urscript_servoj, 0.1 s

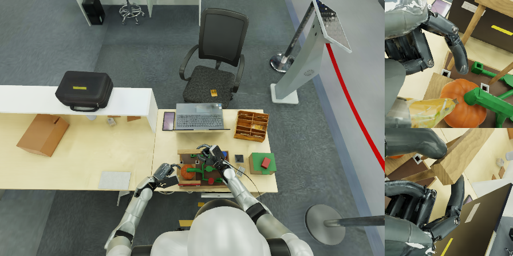R joints -37 3 31 -63 -9 0 -1, 473 10 243, 11 99 0, 99 -11 -1, 22, tips 28 112 124, 18 142 135, 2 107 74, -20 110 78, -39 109 74. L joints -19 19 -24 -96 -20 -20 -1, 375 117 192, -6 -77 -63, -99 10 -3, 32, tips 56 -111 116, 59 -149 129, 28 -105 68, 7 -114 72, -12 -119 68. Camera 79 48 1291, 46 -1 -89, -4 -100 -1
servoj([-0.6452, 0.0567, 0.5490, -1.0973, -0.1576, 0.0032, -0.0203]) # right
rq_move(194) # right
set_thumb([0.028, 0.112, 0.124]) # right
set_index([0.018, 0.142, 0.135]) # right
set_middle([0.002, 0.107, 0.074]) # right
set_ring([-0.020, 0.110, 0.078]) # right
set_little([-0.039, 0.109, 0.074]) # right
servoj([-0.3358, 0.3326, -0.4247, -1.6694, -0.3421, -0.3447, -0.0250]) # left
rq_move(170) # left
set_thumb([0.056, -0.111, 0.116]) # left
set_index([0.059, -0.149, 0.129]) # left
set_middle([0.028, -0.105, 0.068]) # left
set_ring([0.007, -0.114, 0.072]) # left
set_little([-0.012, -0.119, 0.068]) # left

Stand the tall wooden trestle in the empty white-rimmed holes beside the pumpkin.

servoj([-0.6593, 0.0373, 0.6022, -1.0809, -0.2161, -0.0296, -0.0317]) # right
rq_move(255) # right
set_thumb([0.028, 0.111, 0.124]) # right
set_index([0.018, 0.141, 0.135]) # right
servoj([-0.3292, 0.3234, -0.4227, -1.6466, -0.3435, -0.3232, -0.0409]) # left
rq_move(158) # left
set_thumb([0.056, -0.112, 0.115]) # left
